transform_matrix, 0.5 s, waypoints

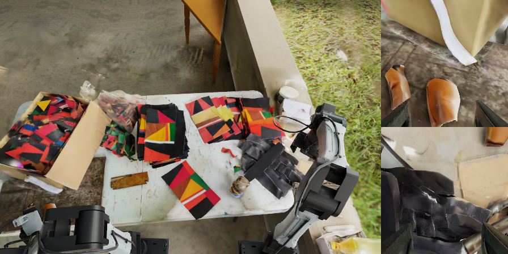R 335 -377 125, 9 -6 -99, -57 -82 0, 60. L 93 564 80, 81 38 -44, 43 -90 1, 55. Camera -122 45 970, 56 1 -83, 2 -100 0
right matrix: 0.815 -0.573 0.087 0.335 -0.570 -0.819 -0.062 -0.377 0.107 0.001 -0.994 0.125; gripper: 0.060
left matrix: 0.397 0.429 0.811 0.093 0.202 -0.903 0.379 0.564 0.896 0.013 -0.445 0.080; gripper: 0.055

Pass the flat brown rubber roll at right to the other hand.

right matrix: 0.720 -0.694 -0.012 0.392 -0.693 -0.720 0.024 -0.504 -0.026 -0.009 -1.000 0.087; gripper: 0.058
left matrix: 0.395 0.428 0.812 0.093 0.200 -0.903 0.379 0.564 0.897 0.013 -0.443 0.080
